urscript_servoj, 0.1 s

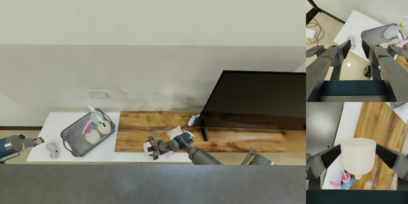R joints 124 -98 -142 -34 36 39 -81, 383 28 52, 26 37 -89, 89 27 37, 83. L joints -74 -100 68 -125 6 77 -6, 335 617 272, 43 26 -87, 51 -86 -1, 34. Torso joints 12. Base. Camera 53 0 1041, 59 0 -81, 0 -100 0
servoj([2.1625, -1.7023, -2.4704, -0.5936, 0.6369, 0.6778, -1.4121]) # right
rq_move(27) # right
servoj([-1.2878, -1.7404, 1.1859, -2.1882, 0.1063, 1.3417, -0.0992]) # left
rq_move(162) # left
set_torso([0.012])
set_base([0.000, 0.000, 0.0000])

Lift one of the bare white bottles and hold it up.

servoj([2.1636, -1.7023, -2.4704, -0.5969, 0.6312, 0.6767, -1.4087]) # right
rq_move(45) # right
rq_move(158) # left
set_base([0.000, 0.000, -0.0006])
